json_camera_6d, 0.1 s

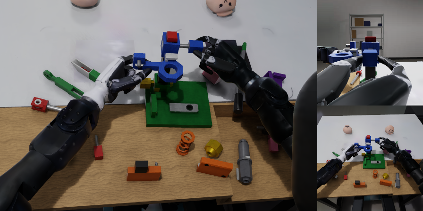R 89 -141 890, -92 -17 -35, -4 -84 54, 21, tips -3 96 168, -4 136 184, -16 93 120, -33 96 122, -55 97 120. L -22 -91 858, 99 -12 -3, -8 -81 58, 12, tips 0 116 156, 0 153 167, 8 104 106, 27 105 107, 46 109 110. Camera 849, 13 -54 -83
{"right": {"position": [0.089, -0.141, 0.890], "rotation": [0.385, -0.516, -0.765, -0.045, -0.839, 0.542], "gripper": 0.021, "thumb": [-0.003, 0.096, 0.168], "index": [-0.004, 0.136, 0.184], "middle": [-0.016, 0.093, 0.120], "ring": [-0.033, 0.096, 0.122], "little": [-0.055, 0.097, 0.120]}, "left": {"position": [-0.022, -0.091, 0.858], "rotation": [0.093, 0.569, 0.817, -0.076, -0.814, 0.576], "gripper": 0.012, "thumb": [0.000, 0.116, 0.156], "index": [0.000, 0.153, 0.167], "middle": [0.008, 0.104, 0.106], "ring": [0.027, 0.105, 0.107], "little": [0.046, 0.109, 0.110]}}

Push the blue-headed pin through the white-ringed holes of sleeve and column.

{"right": {"position": [0.089, -0.141, 0.890], "rotation": [0.385, -0.516, -0.765, -0.045, -0.839, 0.543], "gripper": 0.000, "thumb": [-0.003, 0.096, 0.168], "index": [-0.004, 0.136, 0.184], "middle": [-0.016, 0.093, 0.120], "ring": [-0.033, 0.096, 0.122], "little": [-0.055, 0.097, 0.120]}, "left": {"position": [-0.022, -0.091, 0.858], "rotation": [0.093, 0.569, 0.817, -0.076, -0.814, 0.576], "gripper": 0.000, "thumb": [0.000, 0.115, 0.157], "index": [0.000, 0.152, 0.167], "middle": [0.008, 0.104, 0.106], "ring": [0.027, 0.105, 0.107], "little": [0.046, 0.109, 0.110]}}
